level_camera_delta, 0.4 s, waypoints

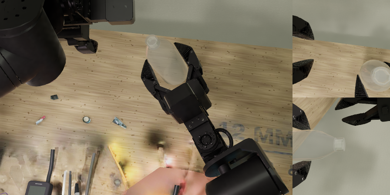R 75 737 456, -33 20 92, 84 -39 39, 66. L -73 729 500, 23 89 40, 3 40 -91, 44. Camera 866, 5 90 43, 100 -6 0

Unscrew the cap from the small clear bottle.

R490505528506504484486 L536440480501558507499
